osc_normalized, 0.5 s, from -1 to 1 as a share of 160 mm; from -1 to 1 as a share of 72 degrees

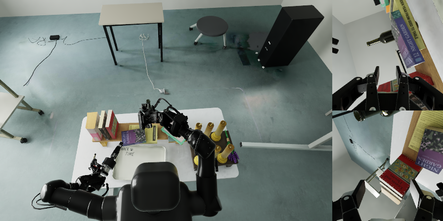R 504 76 405, 50 52 -69, -79 -6 -61, 76. L 383 225 238, 90 -42 -10, 5 34 -94, 39. Camera -82 -48 1383, 53 -2 -85, -4 -100 0

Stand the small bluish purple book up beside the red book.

[-0.003, 0.002, -0.010, 0.000, -0.001, 0.003, -0.74, -0.009, -0.019, -0.344, -0.227, -0.032, 0.236, 0.09]
